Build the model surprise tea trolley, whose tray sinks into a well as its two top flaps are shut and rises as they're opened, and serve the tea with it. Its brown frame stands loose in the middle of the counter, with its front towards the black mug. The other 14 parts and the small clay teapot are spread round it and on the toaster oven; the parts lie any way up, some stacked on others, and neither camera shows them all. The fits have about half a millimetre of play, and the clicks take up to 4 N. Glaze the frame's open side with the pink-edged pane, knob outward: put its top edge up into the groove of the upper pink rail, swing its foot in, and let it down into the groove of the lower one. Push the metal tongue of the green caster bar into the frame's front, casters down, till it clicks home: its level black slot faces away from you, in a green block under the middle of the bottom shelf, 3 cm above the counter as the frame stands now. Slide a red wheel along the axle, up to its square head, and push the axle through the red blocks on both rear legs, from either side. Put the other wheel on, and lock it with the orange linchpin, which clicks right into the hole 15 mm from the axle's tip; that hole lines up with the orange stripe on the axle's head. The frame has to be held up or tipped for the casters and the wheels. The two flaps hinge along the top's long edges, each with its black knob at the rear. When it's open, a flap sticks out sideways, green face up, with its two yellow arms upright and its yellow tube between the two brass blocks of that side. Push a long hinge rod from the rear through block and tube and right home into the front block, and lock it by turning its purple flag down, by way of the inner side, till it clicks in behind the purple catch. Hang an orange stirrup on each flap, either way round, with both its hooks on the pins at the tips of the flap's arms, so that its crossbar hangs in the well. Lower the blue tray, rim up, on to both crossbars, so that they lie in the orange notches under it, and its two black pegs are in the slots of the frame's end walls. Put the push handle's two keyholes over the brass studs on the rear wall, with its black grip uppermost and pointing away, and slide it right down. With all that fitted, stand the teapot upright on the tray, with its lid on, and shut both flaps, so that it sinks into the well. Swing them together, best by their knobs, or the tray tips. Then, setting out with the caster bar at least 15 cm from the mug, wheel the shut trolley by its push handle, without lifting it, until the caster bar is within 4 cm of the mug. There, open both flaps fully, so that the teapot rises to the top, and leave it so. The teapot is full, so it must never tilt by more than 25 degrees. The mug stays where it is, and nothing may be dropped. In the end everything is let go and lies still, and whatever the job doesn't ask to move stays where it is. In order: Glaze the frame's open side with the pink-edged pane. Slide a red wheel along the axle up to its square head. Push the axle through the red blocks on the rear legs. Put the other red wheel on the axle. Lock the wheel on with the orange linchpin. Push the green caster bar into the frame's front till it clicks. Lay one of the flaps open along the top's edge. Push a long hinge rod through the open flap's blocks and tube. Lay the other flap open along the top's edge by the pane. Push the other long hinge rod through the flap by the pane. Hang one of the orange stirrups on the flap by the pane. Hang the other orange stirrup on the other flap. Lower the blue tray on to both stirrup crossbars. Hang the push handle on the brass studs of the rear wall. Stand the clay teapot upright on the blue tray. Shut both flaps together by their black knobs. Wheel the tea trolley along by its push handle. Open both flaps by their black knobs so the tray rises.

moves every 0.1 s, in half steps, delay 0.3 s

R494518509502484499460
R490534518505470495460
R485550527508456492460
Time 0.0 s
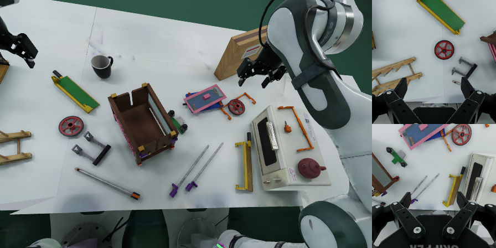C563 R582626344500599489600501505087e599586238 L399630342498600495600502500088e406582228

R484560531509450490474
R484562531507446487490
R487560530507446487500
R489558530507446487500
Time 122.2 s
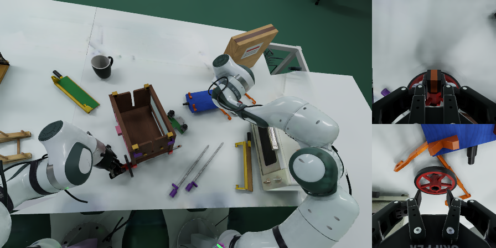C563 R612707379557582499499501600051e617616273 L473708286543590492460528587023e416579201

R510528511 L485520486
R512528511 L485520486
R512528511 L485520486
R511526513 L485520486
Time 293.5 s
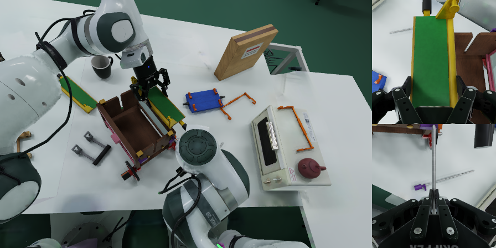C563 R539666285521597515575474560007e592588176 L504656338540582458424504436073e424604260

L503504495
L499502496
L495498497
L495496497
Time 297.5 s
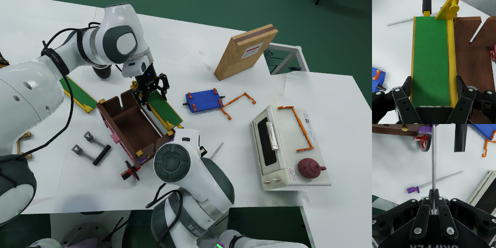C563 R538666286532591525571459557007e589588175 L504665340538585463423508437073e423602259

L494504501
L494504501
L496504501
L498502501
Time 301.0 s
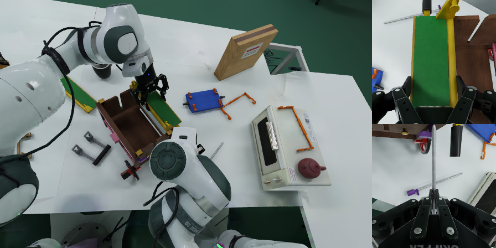C563 R536666288533591526571459557007e588587177 L503666340536585463422506438073e424602259

R498498501
R497498503
R497500503
hold
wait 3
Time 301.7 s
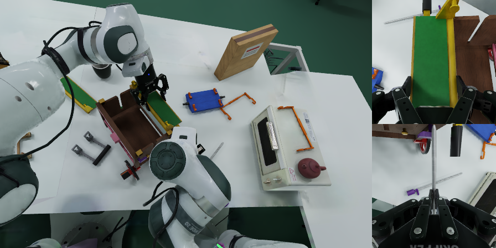C563 R536666288533591526571458557007e588587177 L503666340536585463422506438073e424602259

hold
hold
hold
hold
R498500501
R497502503
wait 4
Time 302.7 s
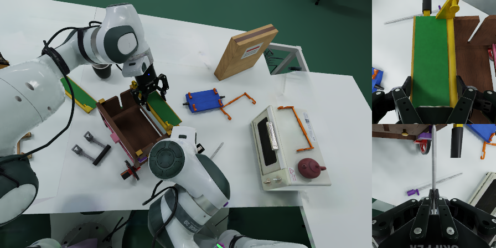C563 R536666288533591525571458557007e588587178 L503666340536585463422506438073e424602259

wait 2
R497500505
R494500509
R491500512
R488500516
R486502517
R486500517
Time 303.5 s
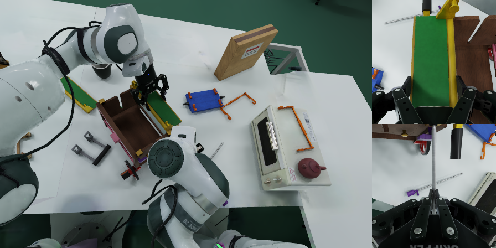C563 R536666289533591525571458557007e587587179 L503666340536585463422506438073e424602259

R488500516
R491498512
R492498508
R495498505
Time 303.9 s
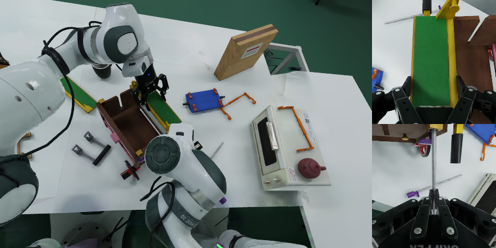C563 R534666291533591525571458557007e587586181 L503666340536585463422506437073e424602259

R497498503
R497498503
R497498503
R497498503
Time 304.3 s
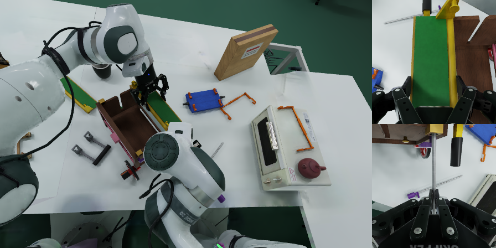C563 R534666291533591525571459557007e586586182 L503666340536585463422506438073e424602259

R497498503
R497496503
R498496501
R498496501
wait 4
R497498503
R495498505
R492498508
R491498510
R489500514
R486500517
R482500523
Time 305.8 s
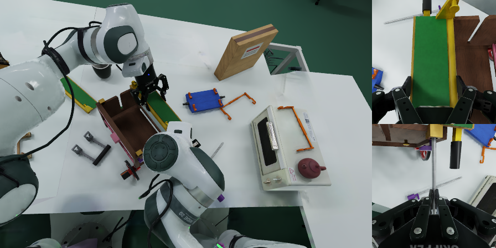C563 R533666292533591526571458557007e586586183 L503666340536585463422506437073e424602259

R479500526 L503498497
R477500529 L503498495
R476502531 L503498497
R474504533 L501498496
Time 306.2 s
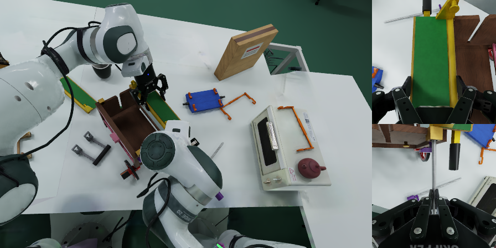C563 R532666294533590527571457557007e585585184 L503666340536585463422506437073e423602259

R470504538 L501498496
R468504542 L504498493
R467504544 L509498490
R465502543495500505493 L512498484
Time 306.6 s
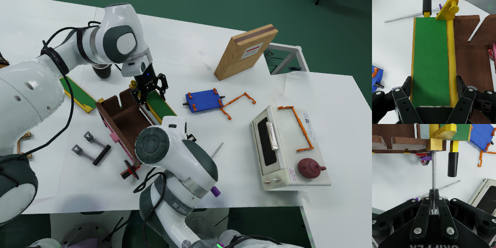C563 R529666296534590527570457556007e584584189 L502666341537586463423506437073e423602259

R468502540497500505493 L517500481
R468500540497500505493 L520498478
R466500539499500506493 L520498476496504499490
R468498538499500506493 L520498476496504499490
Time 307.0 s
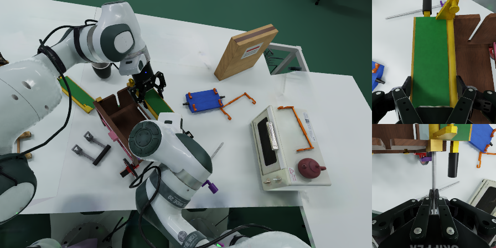C563 R528666299536590526570456556007e583583195 L500666343537586465423507436073e423602259

R469498536499500506493 L520498476494504499490
R475498527 L515498479
R481498520 L512498482
R489498512 L505498487
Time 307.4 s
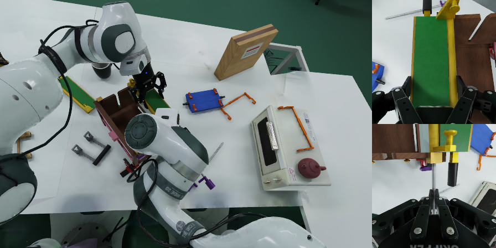C563 R525666302535590526570456556007e583583200 L501666342536586465423507437073e423602259

R494498507 L499498496
R497498503 L494498501
L491498504
L491498504
